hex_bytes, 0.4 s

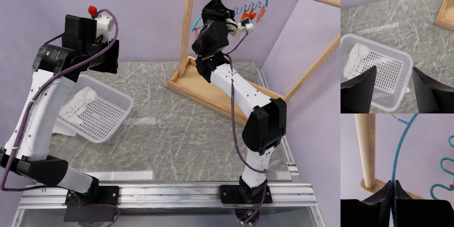R 165 356 656, 49 -32 81, 33 93 16, 5. L -207 479 491, 8 60 80, 98 10 -17, 59. Camera 850, 1 86 52, 100 -2 0

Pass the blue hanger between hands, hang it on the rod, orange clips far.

7FB7FD8067E78117FDFFF7FB8007FF8008008004BA
